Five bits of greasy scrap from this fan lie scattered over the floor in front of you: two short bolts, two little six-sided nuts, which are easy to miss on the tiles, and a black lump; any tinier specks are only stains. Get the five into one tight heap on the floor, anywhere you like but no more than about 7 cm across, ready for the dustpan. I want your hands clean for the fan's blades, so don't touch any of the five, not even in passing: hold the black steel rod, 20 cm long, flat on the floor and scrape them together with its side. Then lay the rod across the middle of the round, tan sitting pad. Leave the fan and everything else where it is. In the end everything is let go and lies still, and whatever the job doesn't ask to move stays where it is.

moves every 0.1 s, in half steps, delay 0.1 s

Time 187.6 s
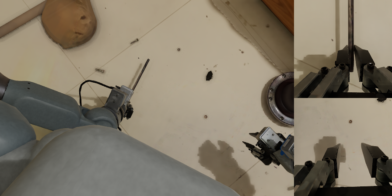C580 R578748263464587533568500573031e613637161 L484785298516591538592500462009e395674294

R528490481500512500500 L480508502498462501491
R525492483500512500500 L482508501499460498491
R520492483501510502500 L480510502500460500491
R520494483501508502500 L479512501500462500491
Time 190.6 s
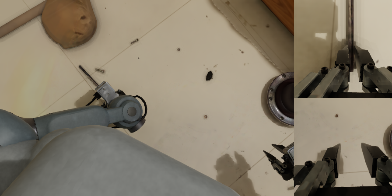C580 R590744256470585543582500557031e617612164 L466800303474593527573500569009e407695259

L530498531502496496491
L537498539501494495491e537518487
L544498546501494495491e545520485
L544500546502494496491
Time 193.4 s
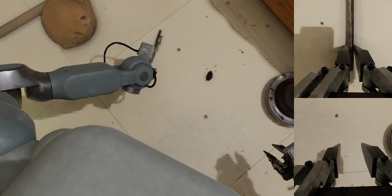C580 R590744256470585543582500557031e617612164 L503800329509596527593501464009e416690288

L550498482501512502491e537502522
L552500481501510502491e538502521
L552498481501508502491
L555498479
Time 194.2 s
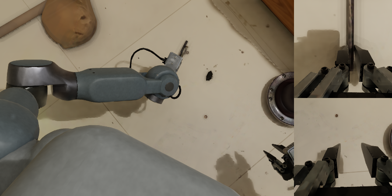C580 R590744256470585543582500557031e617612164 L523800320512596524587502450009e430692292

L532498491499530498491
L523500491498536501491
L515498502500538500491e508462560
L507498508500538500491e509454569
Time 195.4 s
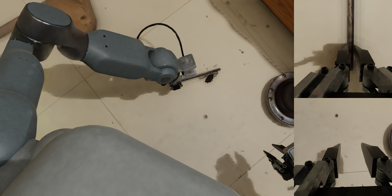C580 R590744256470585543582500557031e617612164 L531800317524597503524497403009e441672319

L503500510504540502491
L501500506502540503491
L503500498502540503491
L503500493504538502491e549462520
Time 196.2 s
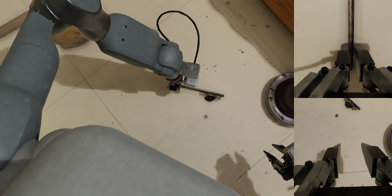C580 R590744256470585543582500557031e617612164 L532800312522597494475500403009e455659327

L487498447
L485500448498500501491
L484502458e503498501
L489500462500496500491e508494502
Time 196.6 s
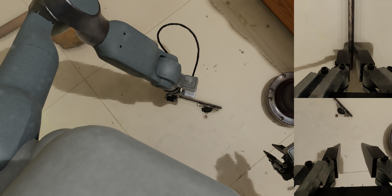C580 R590744256470585543582500557031e617612164 L529800302521598494474500403009e455659327

L497486490
L503472510
L504446537502498499491
L497430546501494497491
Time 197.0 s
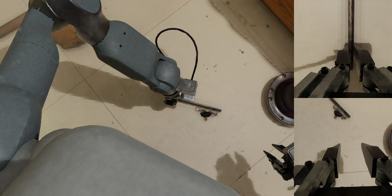C580 R590744256470585543582500557031e617612164 L529795303520598495475500403009e455655329

L494444541500492496491e486440527
L489468528498492497491e498452520
L483484522502494499491
L483488519502494499491
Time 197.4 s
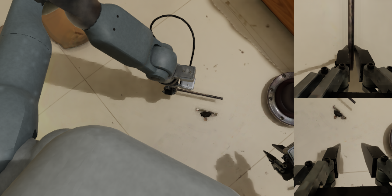C580 R590744256470585543582500557031e617612164 L527787309523597496481500402009e452647333

L489488513500494500491
L494490513e505476509
L495490515501496497491e510474508
L493490516
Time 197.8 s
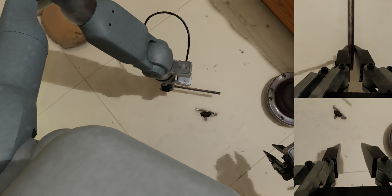C580 R590744256470585543582500557031e617612164 L525786312524597496484500401009e450644334

L489492513500496500491
L494494510
L499496505
L501496502e508490502
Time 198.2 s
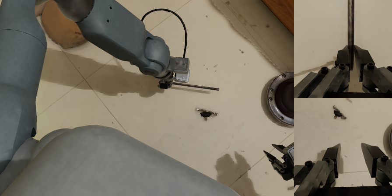C580 R590744256470585543582500557031e617612164 L524785313524597497486500401009e450642335

L501496502e508490502
L500498504
hold
hold
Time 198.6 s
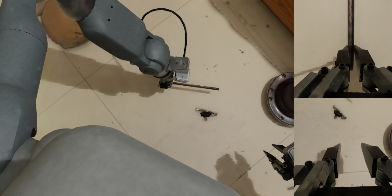C580 R590744256470585543582500557031e617612164 L524785313524597497486500401009e450642335

hold
L501500490498490501491
L504500479497482502491
L506502459491474501491
L506504452489466502491
L504508449489464502491e497528490
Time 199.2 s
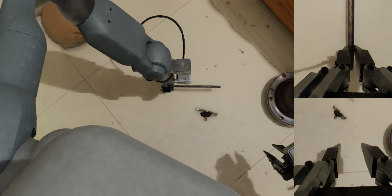C580 R590744256470585543582500557031e617612164 L524785308523597497506496400009e449646334

L508510444488466500491e501528490
L508512447487466498491
L508516447487464498491
L504518449487464498491
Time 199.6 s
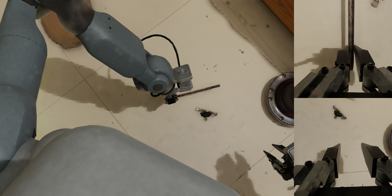C580 R590744256470585543582500557031e617612164 L526787299524597496532488406009e447653331

L506520448487464498491
L504524449489464497491
L506526448489464497491
L502536452489468497491
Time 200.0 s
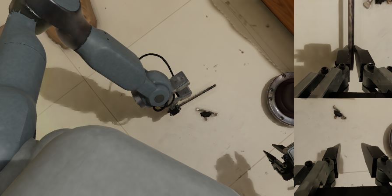C580 R590744256470585543582500557031e617612164 L528791289528596495555480419009e445662326

L504544463492474498491
L502540468495484499491
L503530470497492499491
L507518468
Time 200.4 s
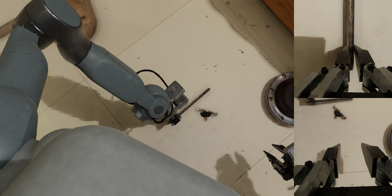C580 R590744256470585543582500557031e617612164 L528799282530595495565476428009e444669321

L507510465
L519504458500484500491
L527504451498468501491
L535500442497462499491
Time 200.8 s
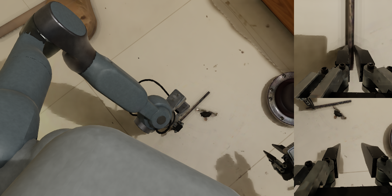C580 R590744256470585543582500557031e617612164 L532800276530595499573477436009e447675316

L535500449497462499491e509554446
L540502453497462499491e514554441
L544502457497462499491
L541502464497474499491
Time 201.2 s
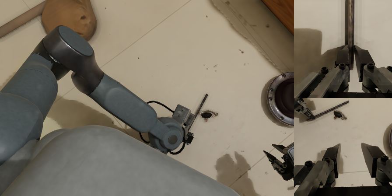C580 R590744256470585543582500557031e617612164 L540800267529595507588476459009e450684307

L533502473498484501491
L505490492501492502491
L484474500e473500502
L464450517503500501491e452488521
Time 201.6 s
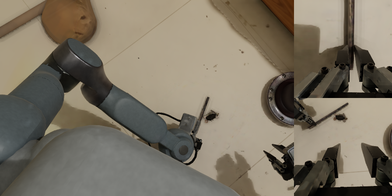C580 R590744256470585543582500557031e617612164 L542797265528596509591477465009e451687303

L457432521503500501491
L467444519505504501491
L480468517505506501491
L481484511504506502491
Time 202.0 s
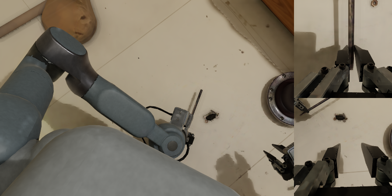C580 R590744256470585543582500557031e617612164 L534788269527596512591480463009e444683308

L480490514505504504491
L486490511
L489492509501504502491
L489494509502504503491
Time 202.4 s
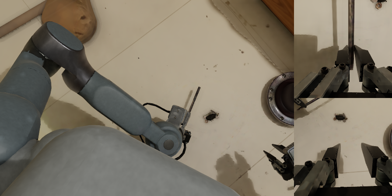C580 R590744256470585543582500557031e617612164 L531786272525596513590482460009e443681310

L489494509
L490494506501502502491
L490496506
L497496502
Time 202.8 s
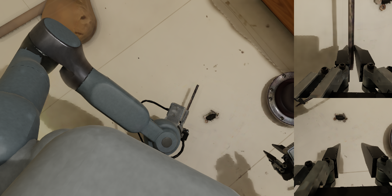C580 R590744256470585543582500557031e617612164 L529785274524596514590484459009e442680311

hold
hold
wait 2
L480500517501502502491
L459500533
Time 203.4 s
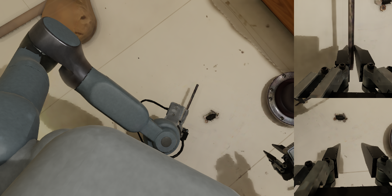C580 R590744256470585543582500557031e617612164 L528784274523596514590484458009e440678313

L446502546501502502491
L445500544501504502491
L446498546
L466498529501502502491
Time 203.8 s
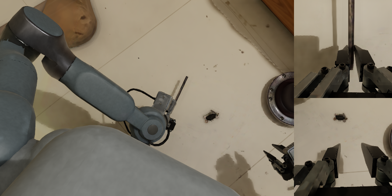C580 R590744256470585543582500557031e617612164 L516785284522597514589486457009e431673316

L466498529
L457498537501504502491
L442502551
L467500531
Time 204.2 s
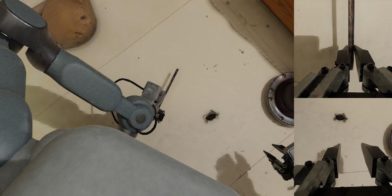C580 R590744256470585543582500557031e617612164 L507785291521597515589488455009e423668319

L466500529500502500491
L457498537500504500491
L440500552502502503491
L465500530
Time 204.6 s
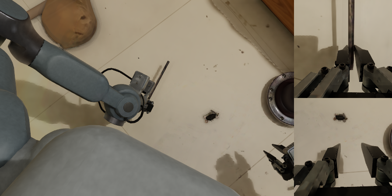C580 R590744256470585543582500557031e617612164 L498785299520597514588489454009e415662320

L465500530501502502491e465482495
L455500538501504502491e456474493
L442502551
L467500534
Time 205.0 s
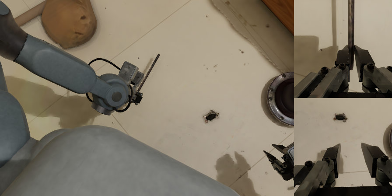C580 R590744256470585543582500557031e617612164 L490785305519597514587490452009e408657319

L463500536501502502491
L454500539
L439502555502502503491
L460502535
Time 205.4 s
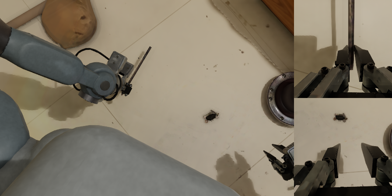C580 R590744256470585543582500557031e617612164 L481785313518597514586491450009e401651318

L465502535503502501491
L454502539
L437504554502502503491
L460502538
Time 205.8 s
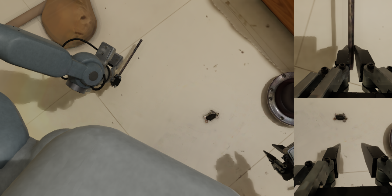C580 R590744256470585543582500557031e617612164 L472785320518597514585492448009e396646317

L463502536
L455502541501502502491
L435502555503502505491
L460502538
